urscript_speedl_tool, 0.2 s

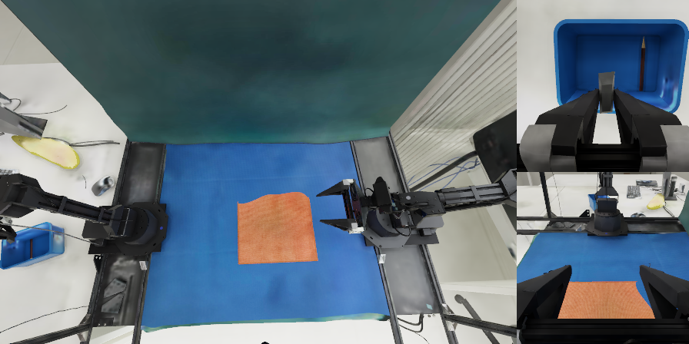R 179 673 177, -100 7 -4, -4 0 100, 69. L -855 806 119, 17 94 -29, -93 6 -36, 12. Camera 944, -2 92 40, 100 2 0

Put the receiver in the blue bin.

speedl(in_tool([0.000, 0.000, 0.000, 0.00, 0.00, 0.00]), a=5) # right
rq_move(0) # right
speedl(in_tool([0.025, 0.002, 0.010, 0.02, 0.01, 0.02]), a=5) # left
rq_move(255) # left
